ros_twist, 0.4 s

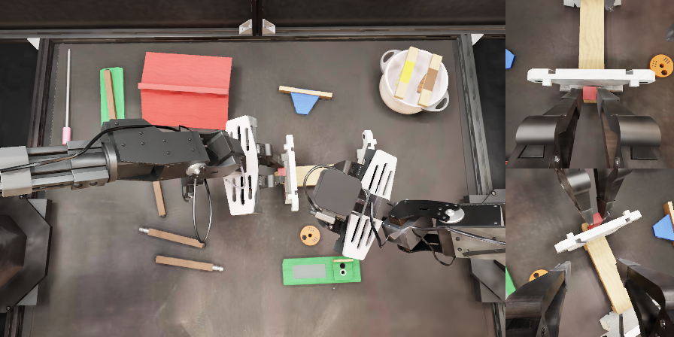R 89 -103 116, 33 52 -78, 93 -32 18, 46. L 129 -40 70, 6 -55 -84, -100 -6 -2, 13. Camera 4 -1 705, 20 1 -98, -1 -100 -1

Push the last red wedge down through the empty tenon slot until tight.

right_twist: {linear: {x: 0.000, y: 0.000, z: 0.000}, angular: {x: 0.00, y: 0.00, z: 0.00}}
right_gripper: {position: 0.046}
left_twist: {linear: {x: -0.002, y: 0.000, z: -0.002}, angular: {x: 0.00, y: 0.00, z: 0.00}}
left_gripper: {position: 0.000}
